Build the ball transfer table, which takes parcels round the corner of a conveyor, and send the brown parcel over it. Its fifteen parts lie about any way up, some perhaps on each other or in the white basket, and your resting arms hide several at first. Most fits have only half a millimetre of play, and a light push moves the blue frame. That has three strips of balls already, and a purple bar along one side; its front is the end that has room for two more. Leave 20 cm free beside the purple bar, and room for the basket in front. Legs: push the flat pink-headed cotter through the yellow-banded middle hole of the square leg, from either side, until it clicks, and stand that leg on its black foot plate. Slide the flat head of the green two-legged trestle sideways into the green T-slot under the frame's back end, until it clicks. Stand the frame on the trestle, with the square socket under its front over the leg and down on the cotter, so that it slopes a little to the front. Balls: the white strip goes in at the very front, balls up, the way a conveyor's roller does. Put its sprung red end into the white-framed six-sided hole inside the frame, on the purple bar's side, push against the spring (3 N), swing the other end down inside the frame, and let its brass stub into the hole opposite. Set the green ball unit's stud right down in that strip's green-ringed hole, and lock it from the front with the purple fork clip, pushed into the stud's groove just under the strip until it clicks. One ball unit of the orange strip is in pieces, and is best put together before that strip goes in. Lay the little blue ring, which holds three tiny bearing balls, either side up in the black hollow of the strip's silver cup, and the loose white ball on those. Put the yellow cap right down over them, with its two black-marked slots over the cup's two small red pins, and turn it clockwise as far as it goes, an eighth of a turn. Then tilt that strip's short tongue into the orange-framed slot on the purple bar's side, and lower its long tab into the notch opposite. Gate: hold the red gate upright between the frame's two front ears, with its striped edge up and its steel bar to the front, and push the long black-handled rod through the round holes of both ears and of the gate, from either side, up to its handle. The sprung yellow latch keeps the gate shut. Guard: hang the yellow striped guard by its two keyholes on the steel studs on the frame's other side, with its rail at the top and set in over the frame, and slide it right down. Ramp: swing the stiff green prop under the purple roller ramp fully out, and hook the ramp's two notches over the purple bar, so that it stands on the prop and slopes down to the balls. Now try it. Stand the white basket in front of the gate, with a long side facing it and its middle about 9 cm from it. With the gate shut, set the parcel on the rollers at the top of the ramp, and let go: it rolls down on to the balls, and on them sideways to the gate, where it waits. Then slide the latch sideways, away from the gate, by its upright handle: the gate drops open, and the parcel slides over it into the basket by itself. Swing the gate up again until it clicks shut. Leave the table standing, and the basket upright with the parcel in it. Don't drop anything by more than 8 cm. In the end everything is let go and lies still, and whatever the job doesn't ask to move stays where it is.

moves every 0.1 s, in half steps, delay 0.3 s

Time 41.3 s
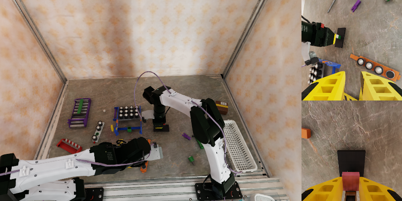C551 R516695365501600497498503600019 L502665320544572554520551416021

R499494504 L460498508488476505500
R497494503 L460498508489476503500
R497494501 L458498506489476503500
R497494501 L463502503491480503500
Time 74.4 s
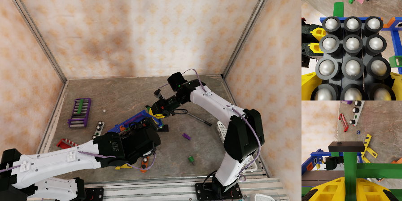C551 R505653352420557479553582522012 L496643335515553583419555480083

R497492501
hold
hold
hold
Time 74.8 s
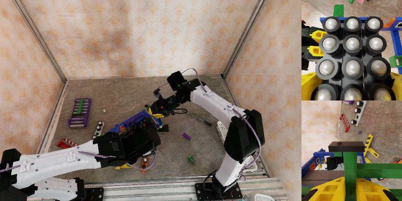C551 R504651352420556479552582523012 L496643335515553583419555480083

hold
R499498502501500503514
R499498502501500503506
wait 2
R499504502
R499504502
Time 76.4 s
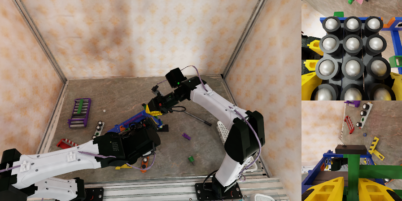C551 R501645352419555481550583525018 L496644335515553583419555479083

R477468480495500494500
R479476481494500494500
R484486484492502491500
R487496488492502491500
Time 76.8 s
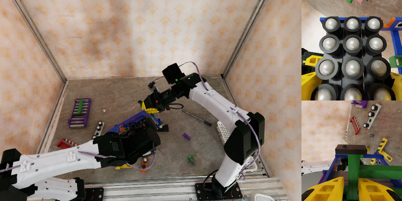C551 R497638350418554481548584525018 L496643335514553584419555479083

R489500488493502489500
R483494486494500494500
R483496486493498496500
R483498486492496498500
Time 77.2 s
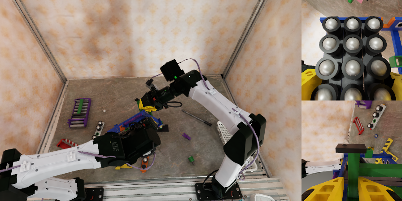C551 R495633349418554482550583525018 L496643335515553584419555479083

R483500486494494500500 L499502497
R483500486493494502500 L499504497
R481500486493492502500 L499504496
R481500486493492502500 L499504496
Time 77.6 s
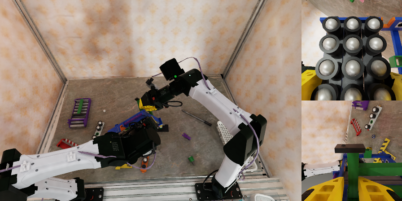C551 R495632349419557484553581524018 L496643335515552584420556480083

R483500486493492502500 L499504497
R485500487495494503500 L499502497
R490498486497494503500
R491496489496494505500 L504500499
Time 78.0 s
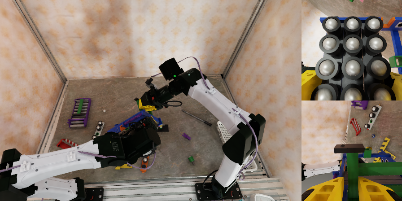C551 R495633349420558483554581523018 L496643335514552584419555479083

R493494489496496505500 L506498500
R493494489497496503500 L506498500
R493494489497496503500 L506498500
R495494490499496504500 L506498500
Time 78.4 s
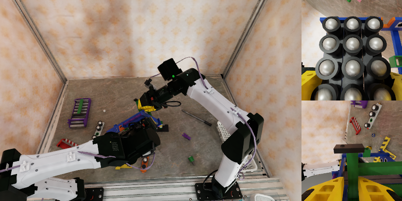C551 R494633349420558483554581523018 L495643335514553584419554479083

R495496490499496504500 L506498500
R496496492 L506500500
R496496492 L506500500
R497496491 L506500500
R496496492 L506500500
R496496492 L506500500
R496496492 L506500500
R496496492 L506500500
R496496492 L506500500
R496496492 L506500500
R496496492497496503506 L506500500
R496496492497496503506 L506500500
R498496493 L506500500
R499498496 L506498502
R499498496 L506498502
R499498496 L506498502
R509492499 L506498502
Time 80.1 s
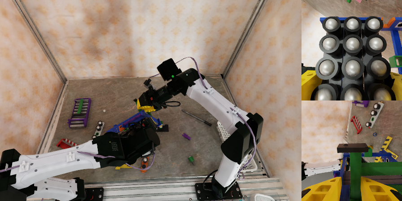C551 R493633348420557481553582523024 L495643335514553584419554479083

R518486504499500504500 L506498500
R526482504 L506498500
R534476507 L506498502
R549466509 L506500502
R563460514
R557466512 L494508498498500506490
R546476508 L489514496496500511490
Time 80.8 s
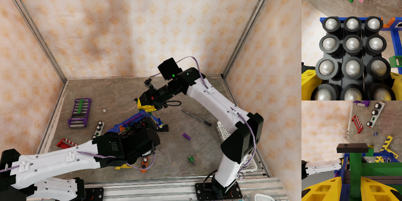C551 R494632348420556480552582523024 L496642335515552584420557480083

R535486509 L485520495496500513490
R536508518504508489500 L485510500501496511490
R541526528506514481500 L487490506508492502490
R542534532507516477500 L490482512511492497490
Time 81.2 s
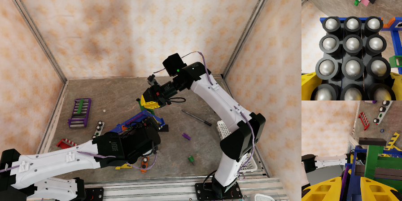C551 R497623346416548474543587523024 L498644334518556581419555480083

R536538531505516477500 L492480512512492495490
R531536529507514479500 L494480511510492495490
R524532524507512479500 L497482510510494495490
R515528518507510483500 L498484506506496494490
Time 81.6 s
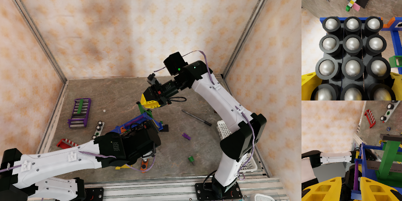C551 R498622346416547473542588523024 L497646333516557580417552480083

R510522514507508485500 L501486504504498493490
R506516513506506489500 L501490503
R506512508504504493500 L502492501
R503506505 L500494500
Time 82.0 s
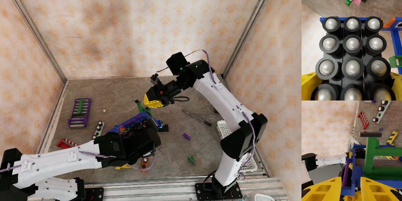C551 R501625348418553477548585522024 L496644334514554583418553480083

L499496497
L499496497
hold
hold
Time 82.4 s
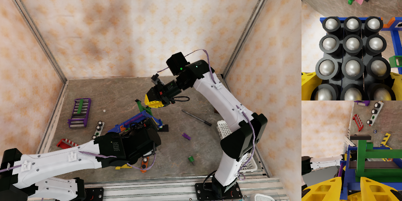C551 R501627349420556479552583523024 L496644335515553583418554480083

hold
hold
hold
hold
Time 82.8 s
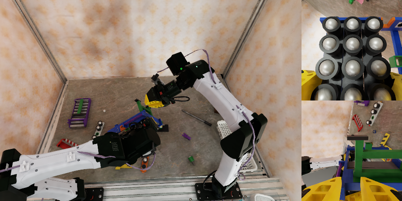C551 R501627349420556480552582523024 L496643335515553583419555480083

R525512495507504492500 L497498501500498500490
R553528492512506481500 L497496503
R564532491517508478500 L496494505503496499490
R569538495519508473500 L497494503
R569552495519506468500 L497494503
R564558497515506467500 L497494503
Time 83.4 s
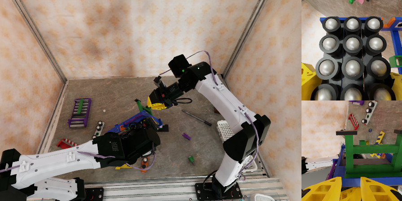C551 R507630348423561483557579524024 L496643335515553583419555480083

R568566498515508465500 L501500515494494494490
R571564500516508463500 L505506529483492486490
R567556500517508466500 L510510535478490483490
R568554505520508464500 L524512535473492479490
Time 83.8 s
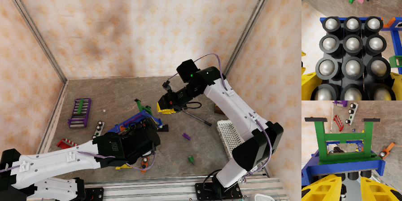C551 R516637347430571490567570527024 L496643335515553584419555480083

R572558506520508464500 L538516531470496476490
R566554511521506467500 L540520525467500477490
R569552514523508467500 L538522527466500476490
R569552516524506466500 L537522529464500474490
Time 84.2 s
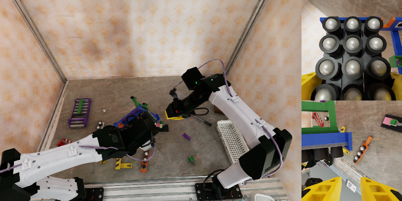C551 R528647344445583497580554527024 L494644341513558581427560468083

R567550515523508467500 L540520525466500475490
R569550516524508466500 L540520525464500474490
R572552517524508464500 L545522525463500471490
R568546517524508466500 L543520522465500472490
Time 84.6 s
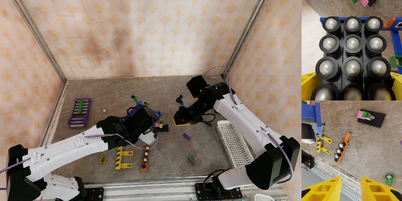C551 R538656343458591504588539527024 L496647347515566574435563457083

R548528522521506475500 L546522527462500469490
R526510525518504485500 L547522530457500465490
R511500525513502492500 L551524537452498460490
R506498521510502495500 L553524538451498457490
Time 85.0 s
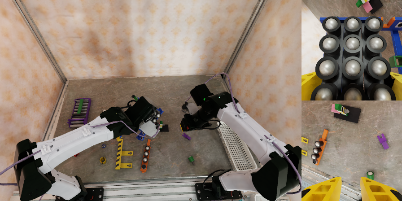C551 R547663342471595510593525527024 L497649352517572567443563447083

R505498516508500496500 L557526533449498456490
R506500514506502495500 L560526530449500454490
R505500512506502495500 L561524526448500452490
R501500509 L561522526446500451490
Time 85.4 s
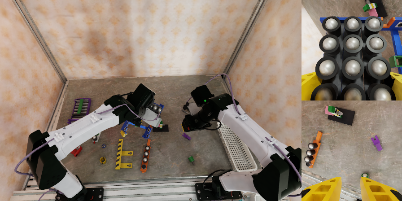C551 R548664343474596514594522528024 L499652361522579557456560433083

R501500504 L562520524447500449490
L562520522445500449490
L563518518446502447490
L563518518444502446490
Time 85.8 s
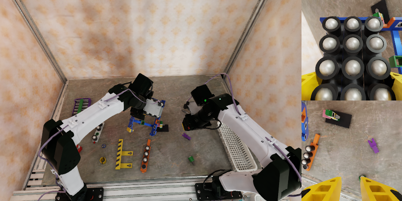C551 R549664345476596517594519528024 L502657372531584544473552419083

L564516516444502444490
L563514514442502444490
L564512510441502441490
L565510508441504441490
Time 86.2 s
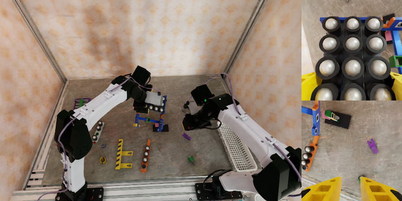C551 R549664345476596517594519528024 L505661381541585533488541410083

L560500490451508449490
L556500482454510452490
L553500477456512453490
L556498482458512453490
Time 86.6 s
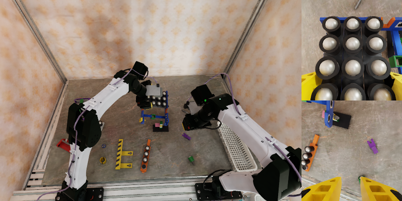C551 R549664345476596517594519528024 L508666389551582525501528404083

L552498481463514457490
L546500473468516461490
L543498465472518464490
L543498463474518464490
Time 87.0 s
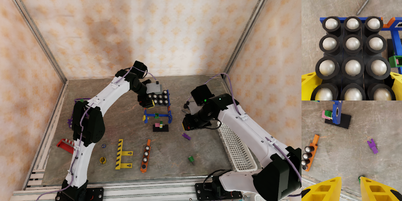C551 R549664345476596517594519528024 L510668392556581520506520402083

L543504463476518465490
L543510465475518467490
L541512465477518467490
L541502465477518467490
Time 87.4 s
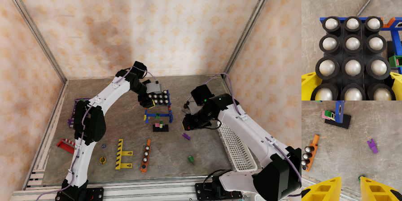C551 R549664345476596517594519527024 L510670392558580518508517402083

L540500467477518467490
L539494464477518467490
L539494464479520468490
L541494465479520468490
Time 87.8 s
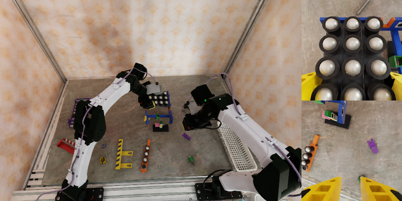C551 R549664345476596517594519527024 L510672392558580518508516402083

L539494464477520467490
L539494464479518468490
L536492465480518471490
L533488469483516474490
L531484470486516477490
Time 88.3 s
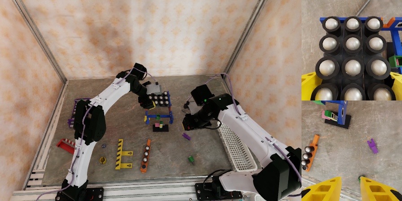C551 R549664345476596517594519527024 L511672392560579516508515401083

L527480473488514477490
L524478476492512481490
L521480481493510483490
L516484482494508487490
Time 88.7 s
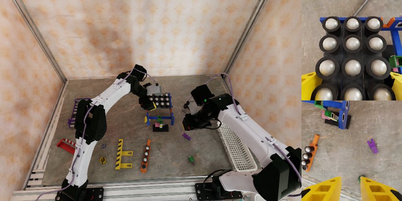C551 R549664345476596517594519527024 L512674390564576511505510401083

L511486485495506490490
L507490490495504494490
L504492493
L501496496
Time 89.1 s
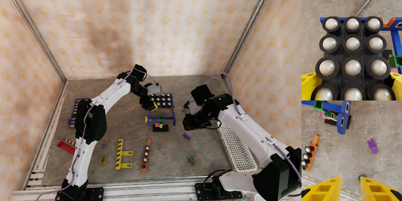C551 R549664345476596517594519527024 L514672389568573507503507400083

hold
hold
hold
L499500496501500498490
